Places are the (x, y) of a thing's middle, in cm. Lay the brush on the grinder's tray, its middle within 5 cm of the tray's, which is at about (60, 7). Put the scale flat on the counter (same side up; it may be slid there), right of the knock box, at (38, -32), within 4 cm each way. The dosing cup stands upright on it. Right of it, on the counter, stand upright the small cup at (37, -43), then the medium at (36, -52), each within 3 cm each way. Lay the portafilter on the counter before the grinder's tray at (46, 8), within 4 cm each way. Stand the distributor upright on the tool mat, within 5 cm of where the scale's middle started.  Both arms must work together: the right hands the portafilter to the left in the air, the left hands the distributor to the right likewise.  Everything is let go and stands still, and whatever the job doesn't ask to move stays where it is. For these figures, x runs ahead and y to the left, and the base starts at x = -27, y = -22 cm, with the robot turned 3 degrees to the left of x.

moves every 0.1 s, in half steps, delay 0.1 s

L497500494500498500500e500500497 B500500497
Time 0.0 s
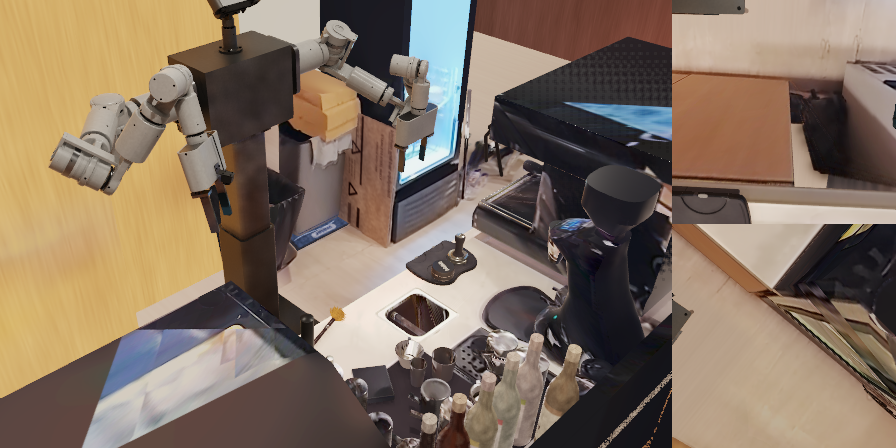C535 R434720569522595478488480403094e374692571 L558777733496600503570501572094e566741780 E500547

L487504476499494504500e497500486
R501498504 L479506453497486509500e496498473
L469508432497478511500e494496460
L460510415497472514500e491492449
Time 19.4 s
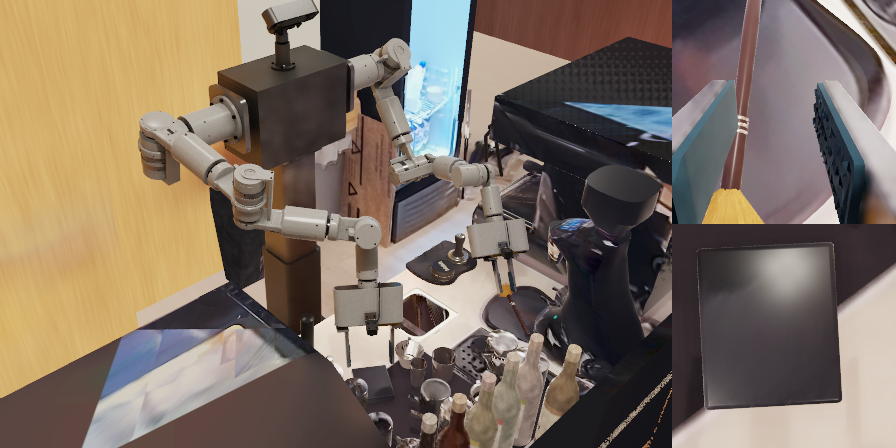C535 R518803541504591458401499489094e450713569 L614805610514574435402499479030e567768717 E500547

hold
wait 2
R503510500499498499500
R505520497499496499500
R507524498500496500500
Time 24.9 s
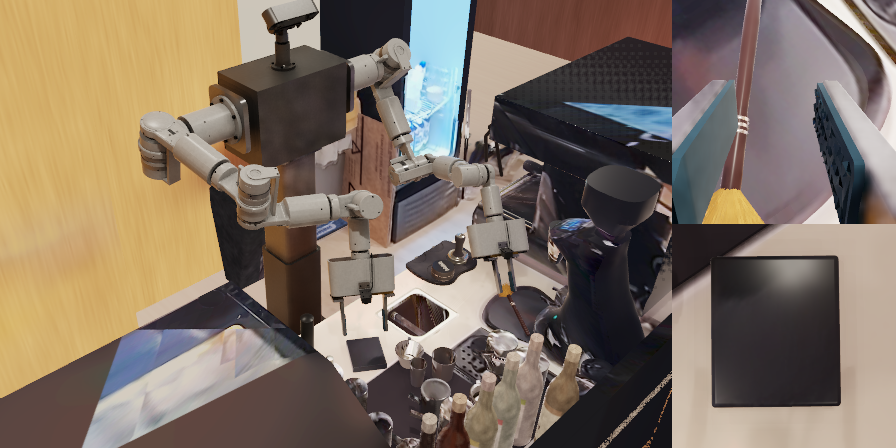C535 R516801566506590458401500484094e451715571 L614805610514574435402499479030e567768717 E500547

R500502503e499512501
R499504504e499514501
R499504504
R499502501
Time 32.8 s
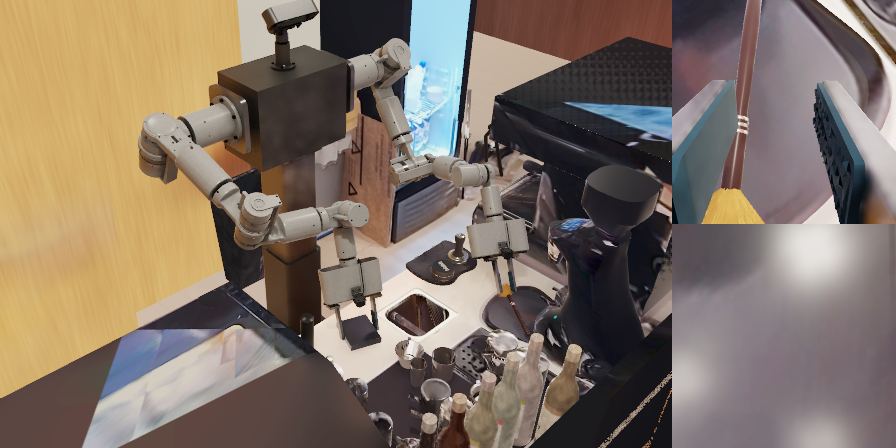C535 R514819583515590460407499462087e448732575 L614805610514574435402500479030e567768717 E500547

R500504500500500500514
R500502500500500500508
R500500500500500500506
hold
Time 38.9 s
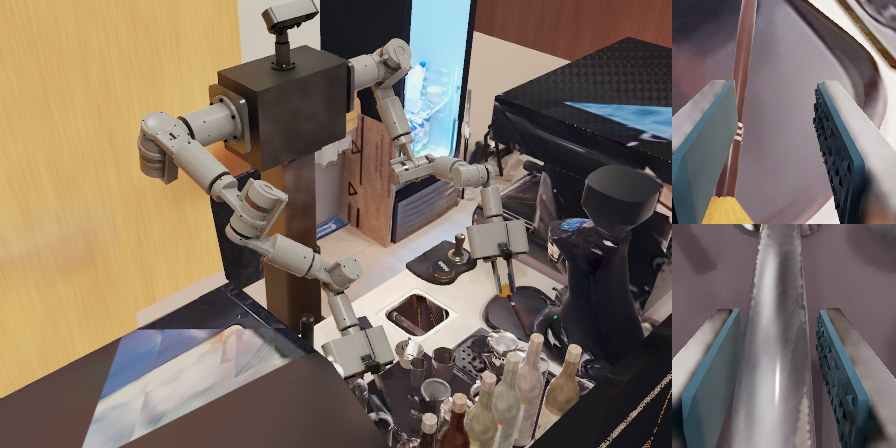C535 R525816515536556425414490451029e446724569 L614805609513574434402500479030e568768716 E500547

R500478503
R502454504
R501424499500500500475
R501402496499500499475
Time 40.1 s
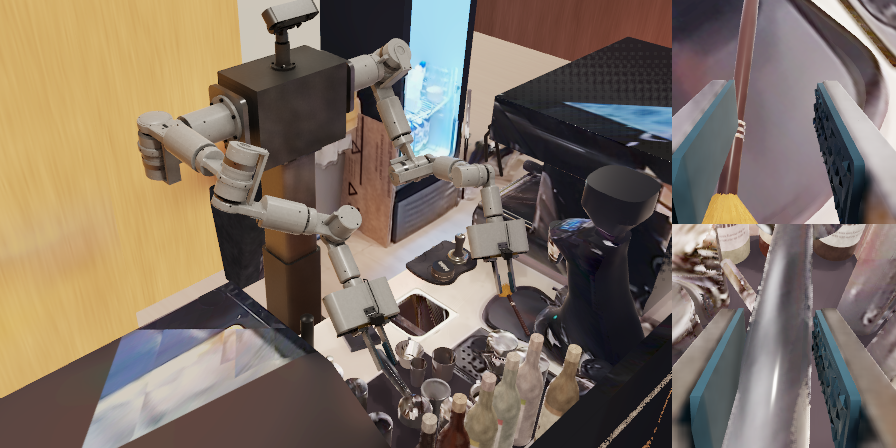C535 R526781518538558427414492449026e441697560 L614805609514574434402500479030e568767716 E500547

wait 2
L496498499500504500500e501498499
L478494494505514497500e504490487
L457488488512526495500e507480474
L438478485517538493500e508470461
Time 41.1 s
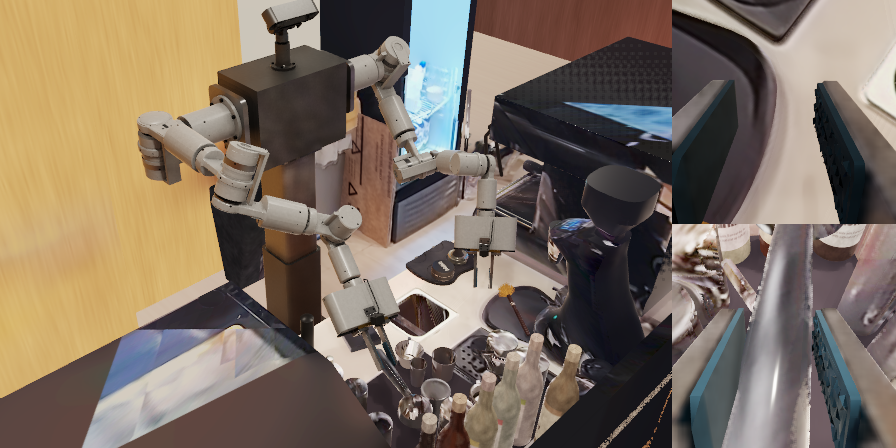C535 R526781518538557427414492449026e441697560 L594799609494586449404509527030e570757705 E500547

L412440529522574485500e504438447
L423434538522574485500e501436450
L435434549522572485500e499434453
L448436553520566486500e496440459
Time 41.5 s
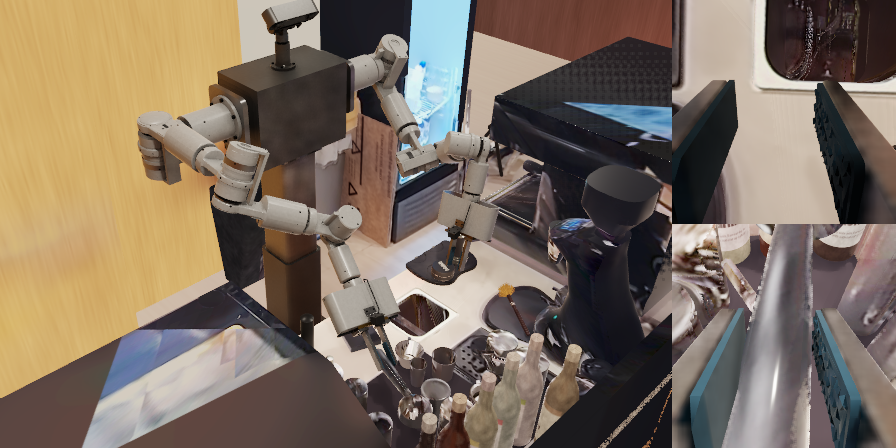C535 R526781518538557427414492449026e441697560 L576786616482594473436510576030e571744693 E500547

L461440553519558490500e495444466
L471448547515548492500e494454473
L483462534511534494500e495466482
L491478519507520495500e498478490
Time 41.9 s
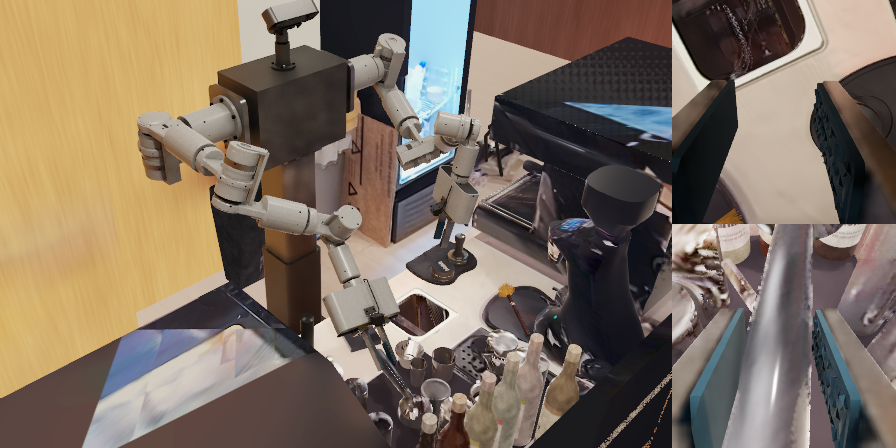C535 R526781518538557427414492449026e441697560 L568775627482598493473502596030e570734687 E500547

L496490507503508497500e500490497
hold
hold
hold
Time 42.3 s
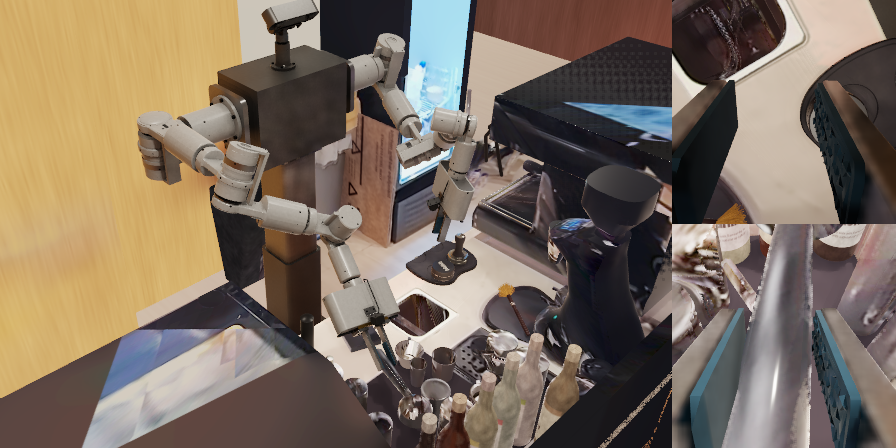C535 R526781518538557427414492449026e442697560 L567773628483599496479500598030e570732686 E500547

hold
R517500517500492500490e504500504
R561504570501472499490e512498511
R607508641503446497490e522498520
R629512714503422497490e530496527
R619514769504410498490e534496531
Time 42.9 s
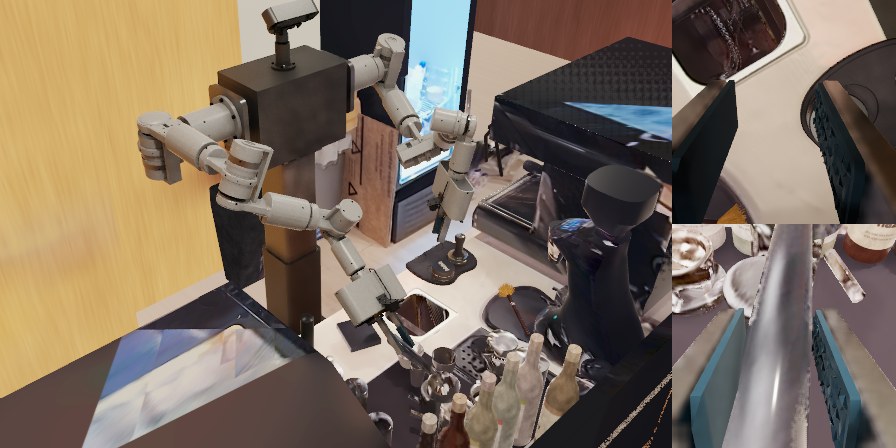C535 R542783538557557441432493427026e444697563 L567773628483599496479500598030e570732685 E500547

R586512804505406497490e535496533
R538510807507408498490e532496534
R496510778506418500490e527496530
R473506717506436500490e521496524
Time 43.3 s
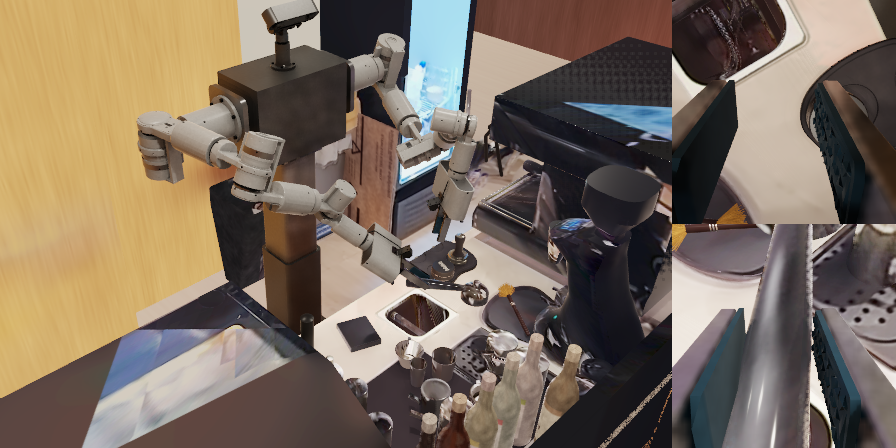C535 R557786603581558495496498400026e451696569 L567773628483599496479500598030e570732686 E500547

R473502629503462500490e514496515
R490500544501486501490e505498507
R499500507
hold
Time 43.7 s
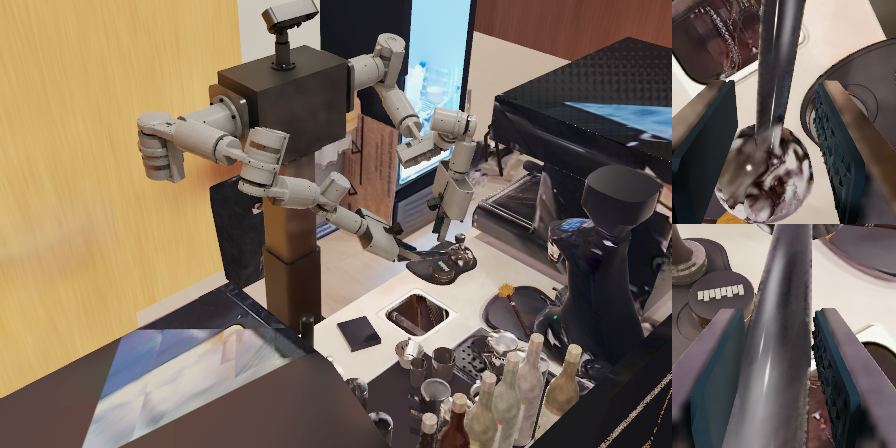C535 R553786626580558516520500402026e454696573 L567773628483599496479500598030e570732686 E500547

hold
hold
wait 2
L500510500501498501520
L500520500501498501520
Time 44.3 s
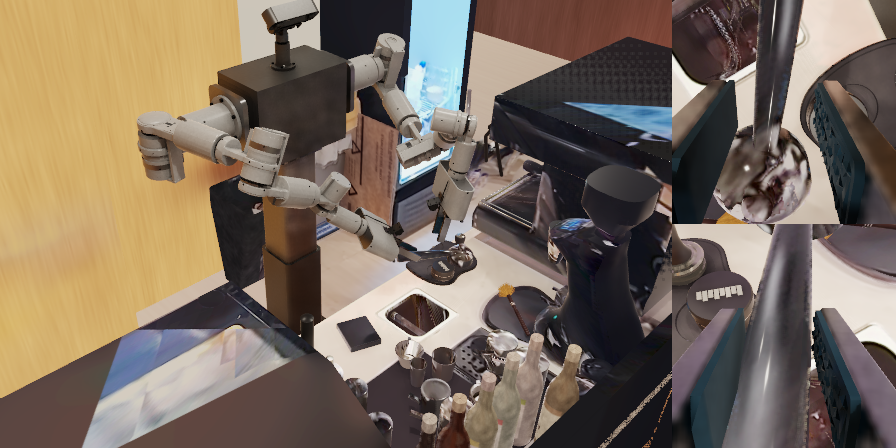C535 R553786626580558516520500402026e454696573 L567773628483599497479500598040e570732686 E500547

L500522500500500500510
Re492516491 L499524501e522508517
Re491518489 L499524501e528506520
L501524501
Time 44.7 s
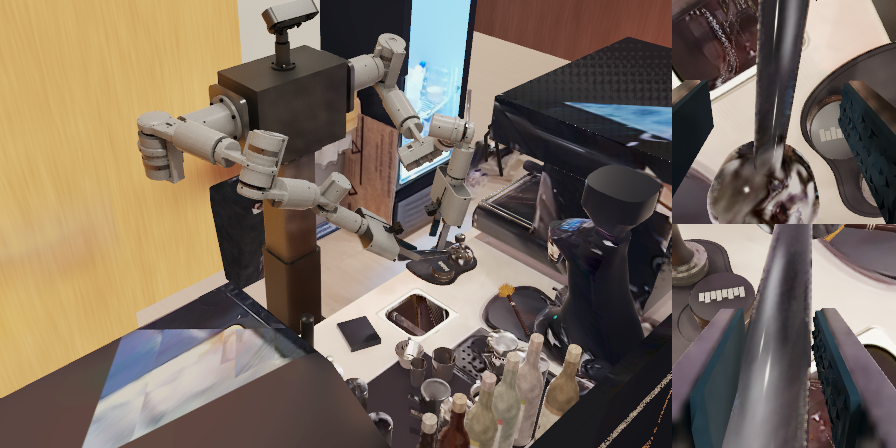C535 R553786627580558517521500402026e453697572 L566778628483599497479499598050e571733687 E500547

L500522500
L499522501499498501500
L497524500e515506513
Re492518491 L497524500e518502513
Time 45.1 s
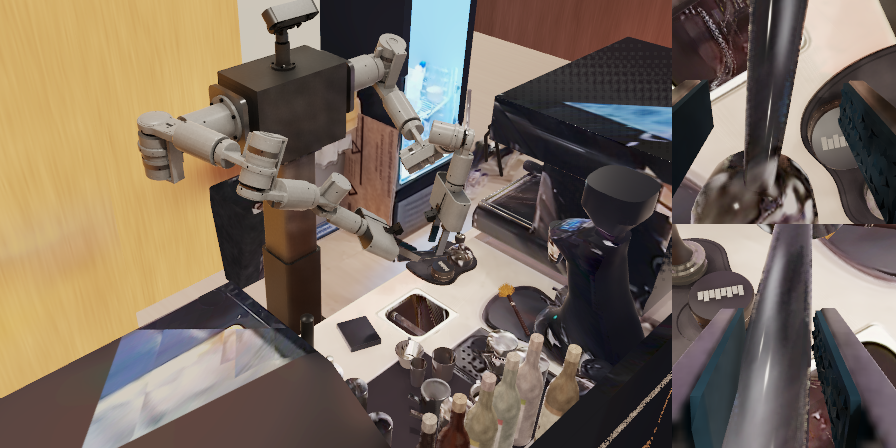C535 R553786627580558517520500402026e453698571 L566782628483598496479500598050e572736689 E500547

Re492520491 L500522500
L500522500
L499524501
L499524501
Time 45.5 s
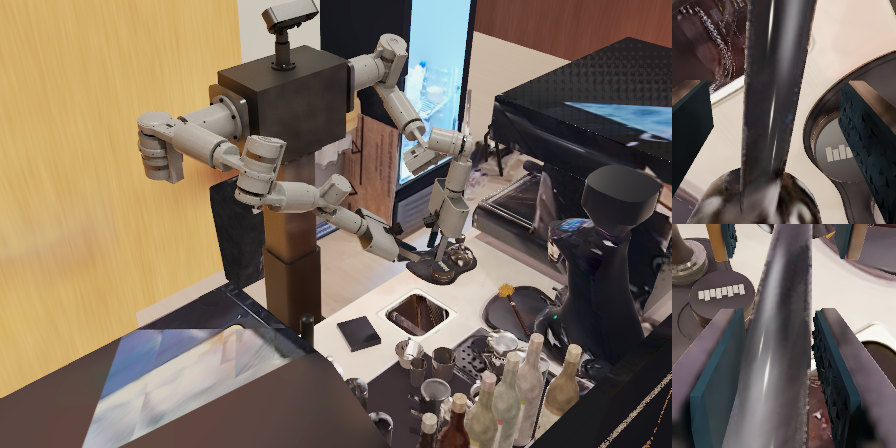C535 R553786627580558517521500402026e452700570 L565787628482598496479500598050e574737691 E500547

L500512500500500500460e512496505
L500502500500500500460e513490504
L500500500500500500461
L501500499500500500474
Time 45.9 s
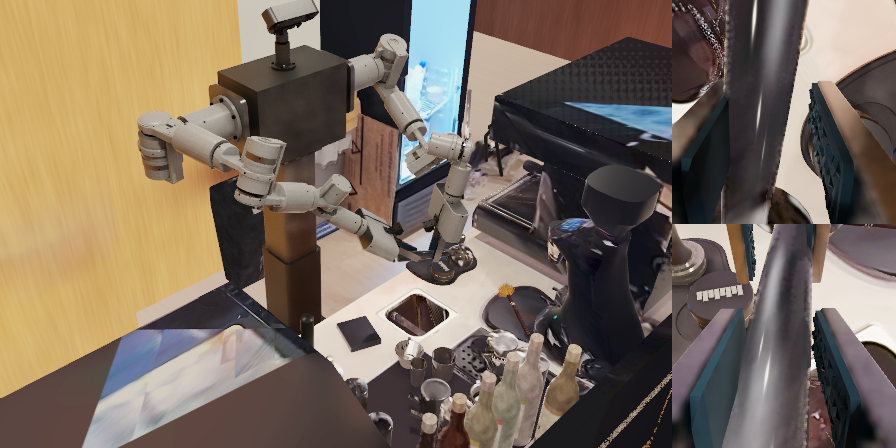C535 R553786626580558516520500402026e452700570 L565790629482598497479499598026e575738693 E500547

L501500499500500500475
L500500500500500500475
R500500500500500500523
R500500500500500500523
R500500500500502500518
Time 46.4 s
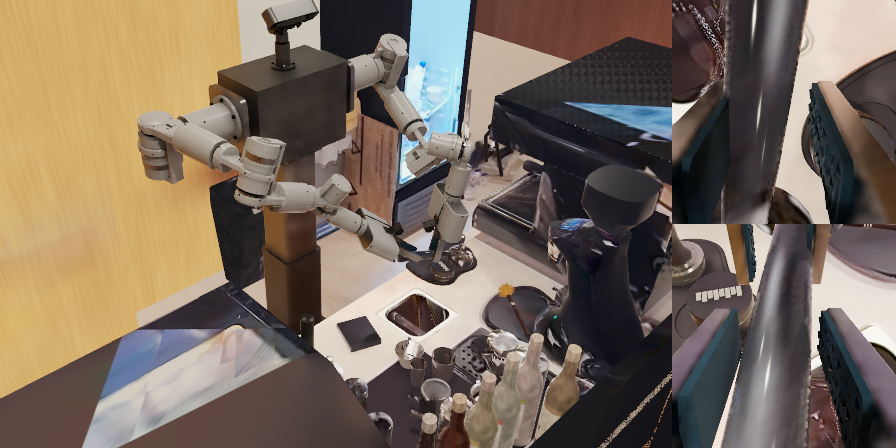C535 R553786626580558516520500402037e452700570 L565790629482598497479499598026e575738693 E500547

hold
hold
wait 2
R486480495 L500486500
R470462492 L500472500
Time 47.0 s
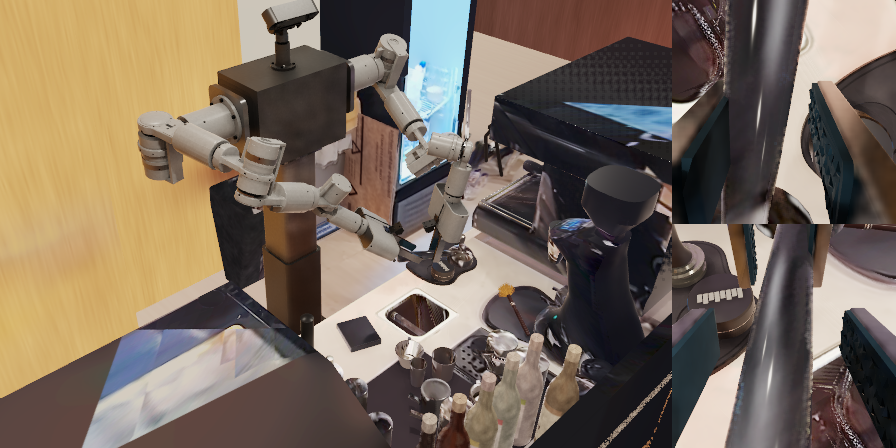C535 R552785627580558517520500402048e451699569 L565790629482598497479499598026e576738693 E500547

R453438487e464456465 L500456500
R440424484e453440463 L500446500
R447430482 L501450499e519460493
R455440487 L499458499e522462496
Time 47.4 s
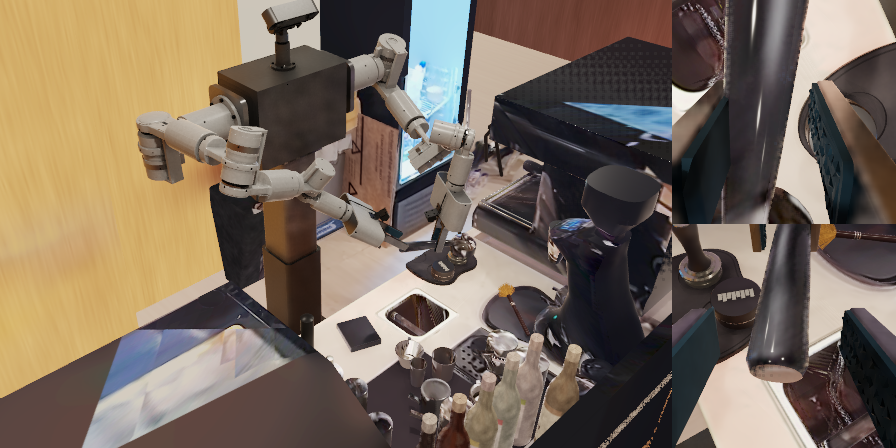C535 R542772625580558517521500402048e445690564 L566781629482598497478499598026e577733691 E500547

R477468493 L500478500
R497492495 L501496499
hold
hold
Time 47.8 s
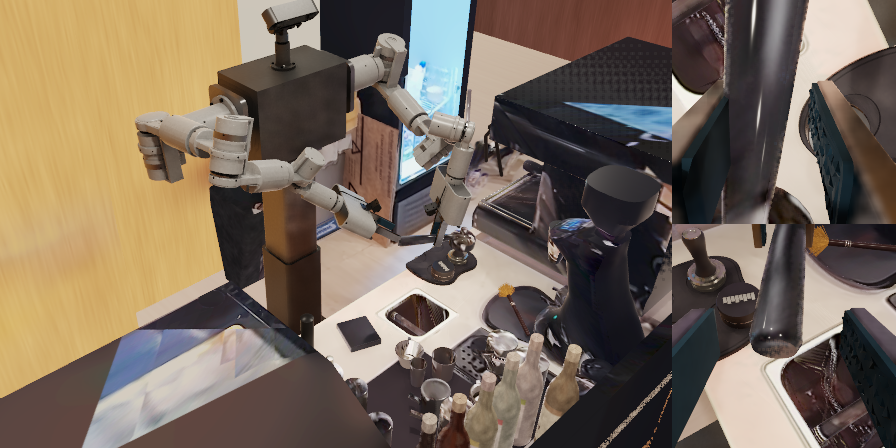C535 R538766623580557516520500402048e440683562 L565777628482598497479499598026e579729690 E500547

hold
L504500498500498500490e500502500
L519506490497492500490e497510503
L537516482493484502490e496522507
L553528480492476503490e494532510
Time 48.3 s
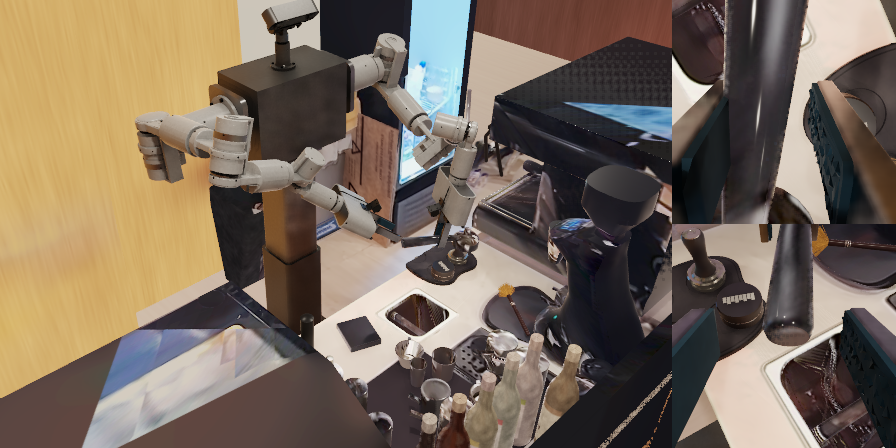C535 R538766623580557516520500402048e440683562 L569777627483598494474501597026e579731691 E500547

L566540483492470503490e491540513
L575552494494468500490e488544516
L580566510497466500490e485546516
L578576524501466501490e483546517
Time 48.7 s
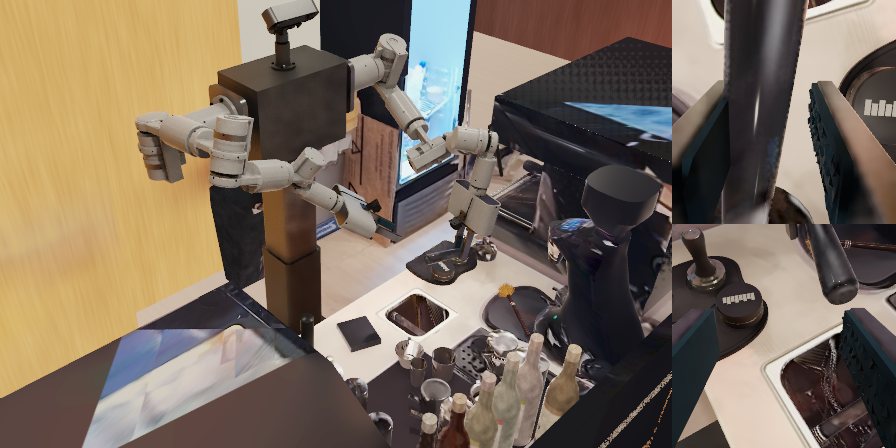C535 R538766623580557516520500402048e440683562 L584788625484598485452505588026e577739694 E500547

L569584537507470501490e483542517
L556582545508474500490e484538515
L544572547508478500490e482534514
L529556539507484501490e486524509
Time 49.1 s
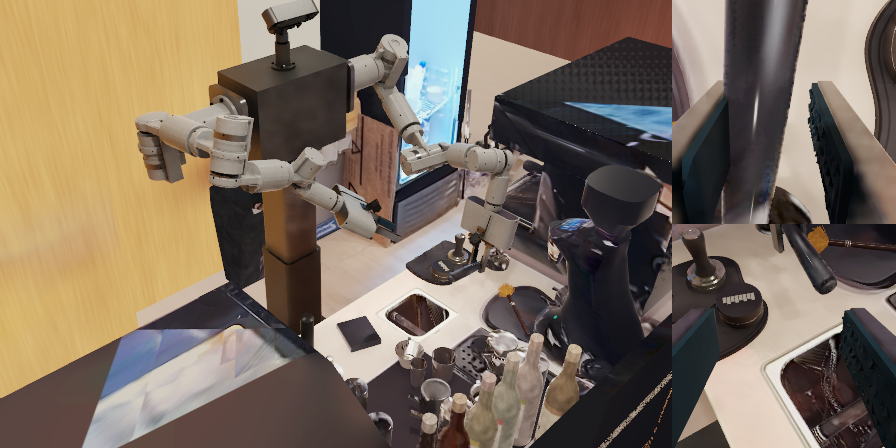C535 R538766623580557516520500402048e440683562 L598805634487598487435501576026e574748697 E500547

L514534523504492501490e493512505
L503512508e499504501
hold
hold
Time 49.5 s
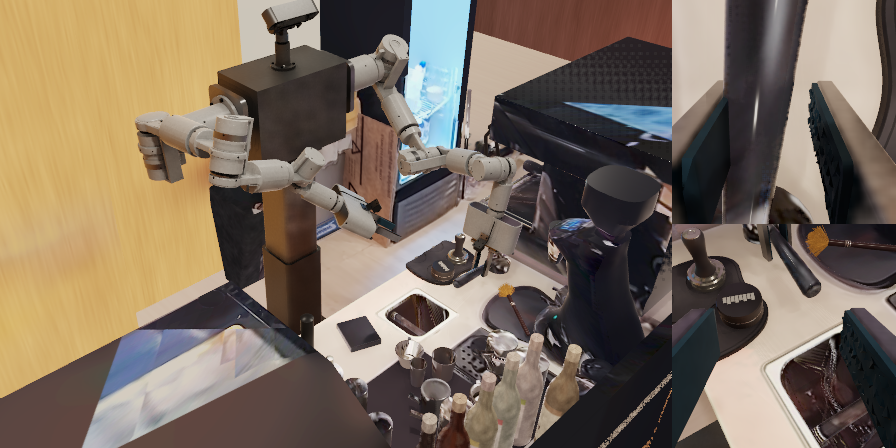C535 R538766623580557516520500402048e440683562 L601811638487598489431499572026e572751699 E500547

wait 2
L500508500
L500516500501498499490
L500518500
L501518499
L500520500e512502511
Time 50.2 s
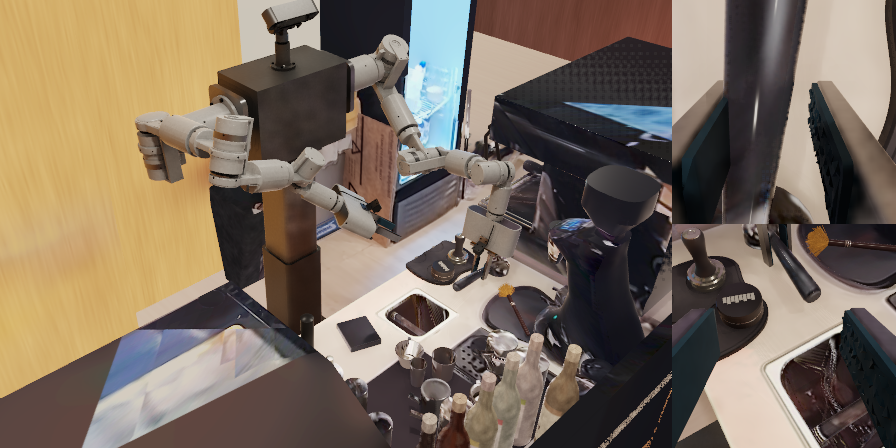C535 R538766623580557516520500402048e440683562 L601814638487599489430499571026e572752699 E500547

L501518501e513502512
L500516500
L501516501
L500510500
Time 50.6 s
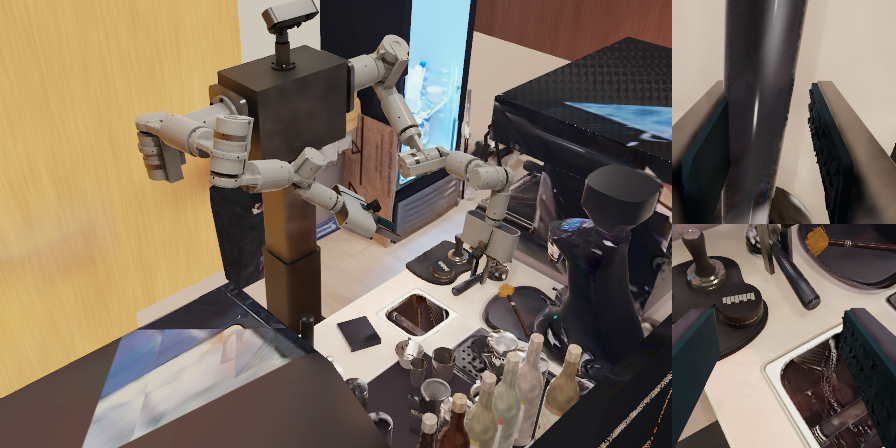C535 R538766623580557516520500402048e440683562 L600818637487599489430499572026e572752700 E500547

L500506500
L500504500500502500523
L500502500500502500523e509498505
L500500500500500500518e509498505
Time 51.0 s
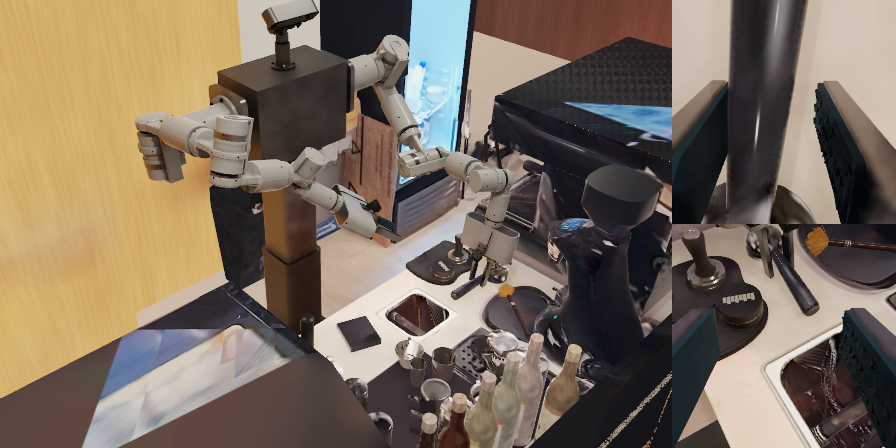C535 R538766623580557516520500402048e440683562 L600819637487599489431499572037e572753701 E500547

L500500500500500500505
hold
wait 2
L500482500
L500462500
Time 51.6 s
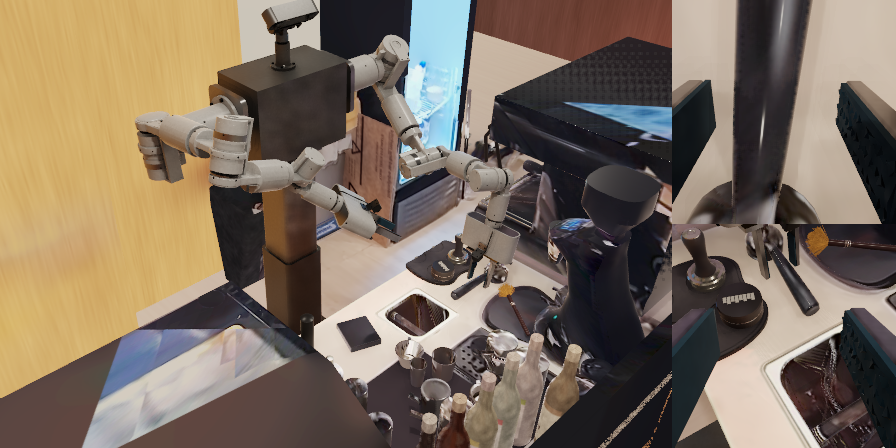C535 R538766623580557516520500402048e440683562 L601818637487599489431500572048e573752701 E500547

L485450505
L468444512
L461454514
L458468517e495514512
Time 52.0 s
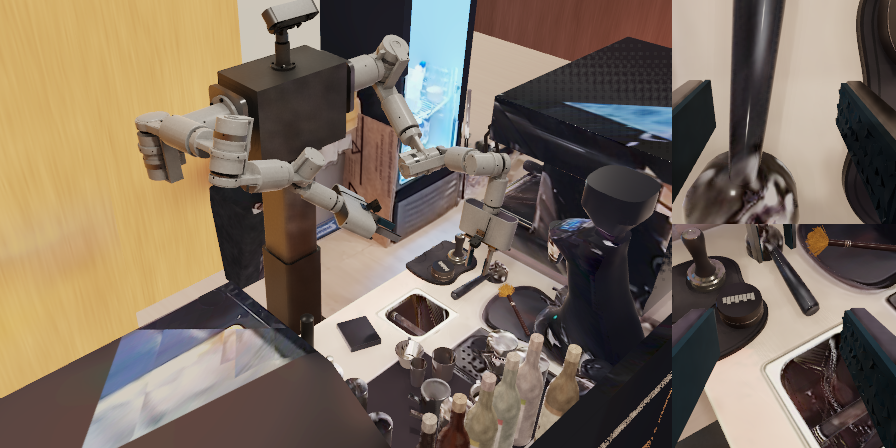C535 R538766623580557516520500402048e440683562 L597807639488599488430500572048e573752701 E500547

L476486508e505506512
L496498502
L499500501
hold
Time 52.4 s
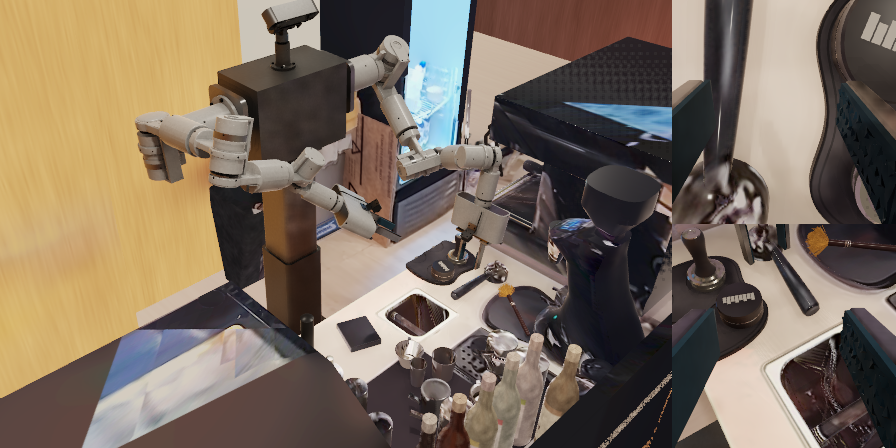C535 R538766623580557516520500402048e440683562 L592804640488599488431500572048e572754702 E500547

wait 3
L494496500499496501500e502502504
L482488502496490502500e502512515
L462480509495486503500e503522527
L443476519493486505500e503526535
L434480526495488506500e502528540
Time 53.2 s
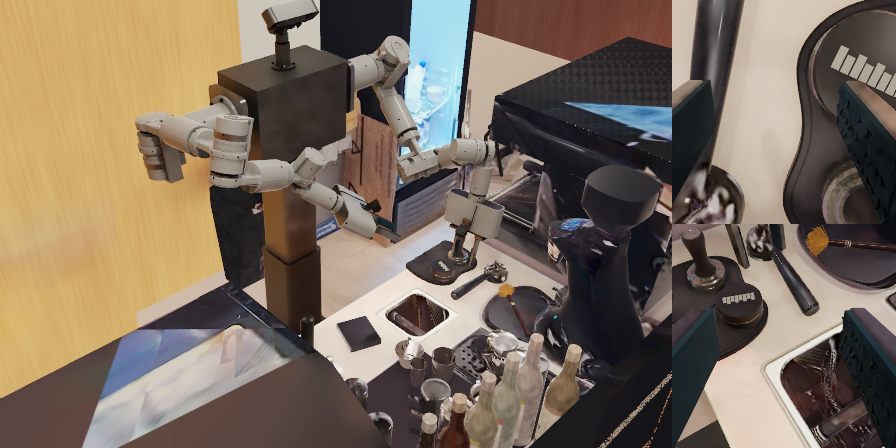C535 R538766623580557516520500402048e440683562 L586801641487598483425501566048e573757706 E500547

L437488529498492506500e502524534
L456494522e500514521
L484498509e500506508
hold
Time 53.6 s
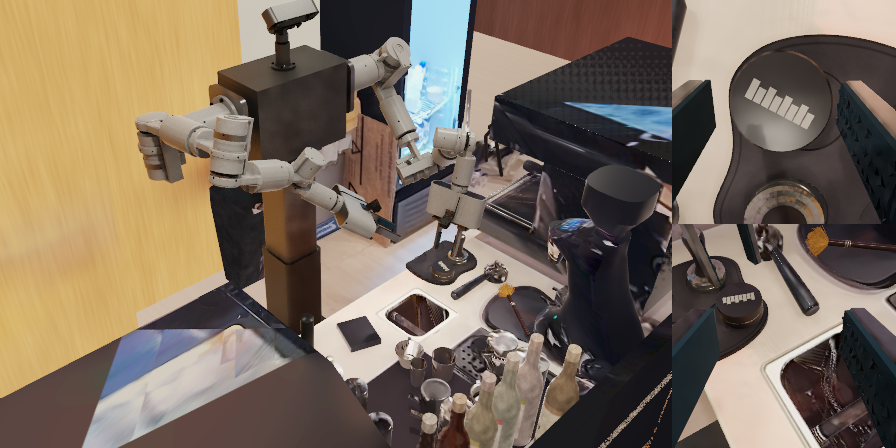C535 R538766623580557516520500402048e440683562 L576798645485597481421500562048e573761712 E500547

hold
hold
hold
L503510503500500500536
L504520504500500500536
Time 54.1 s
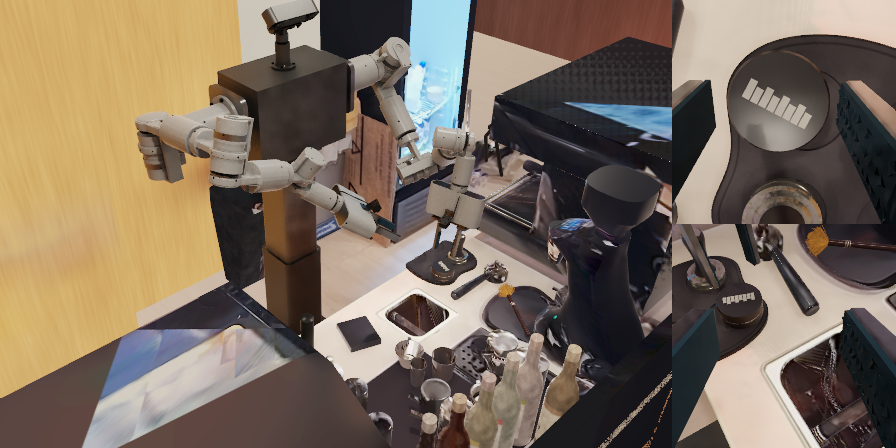C535 R538766623580557516520500402048e440683562 L576798646485597481421500562054e573762712 E500547

L502522504500500500525
L502522504500500500511
L504524504
L503524503
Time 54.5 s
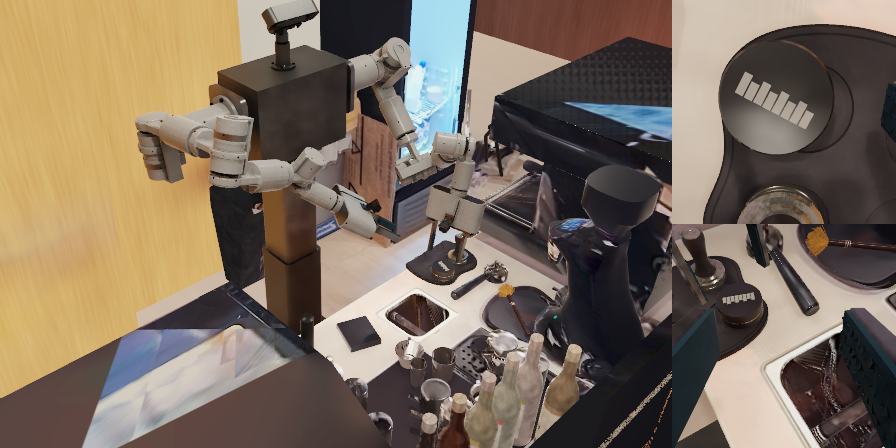C535 R538766623580557516520500402048e440683562 L576803646485597481421500562085e573764715 E500547

L500522503
L501522501e508504515
L501524501e508502515
L500524500
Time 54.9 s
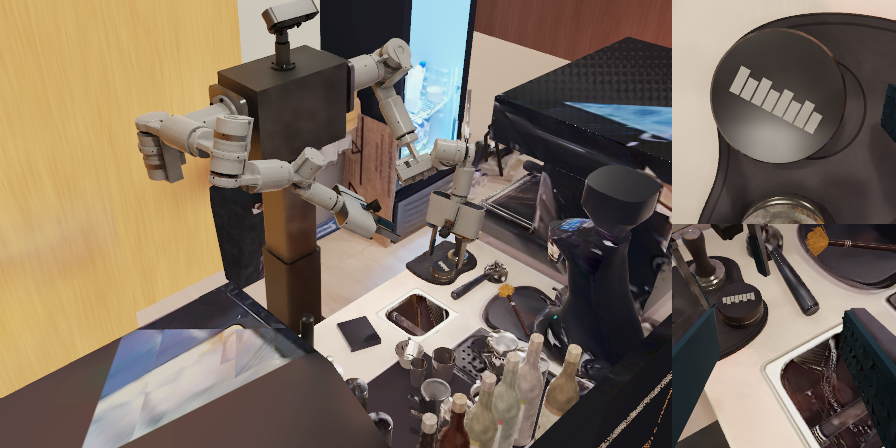C535 R538766623580557516520500402048e440683562 L577808647485597481421500562085e573765718 E500547

L499522499
L499522499
L499524499
L499522499
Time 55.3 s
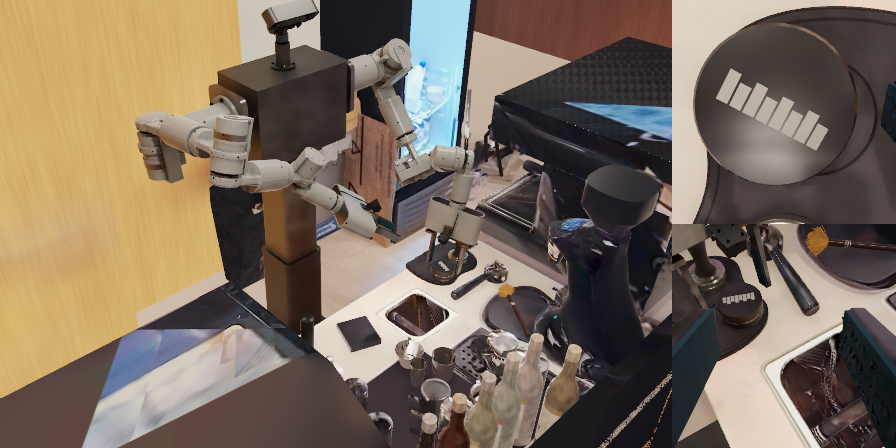C535 R538766623580557516520500402048e440683562 L576813646485597481421500562085e572766719 E500547

L499512499
L500504500500500500460
L500500500500500500460
L500500500500500500460
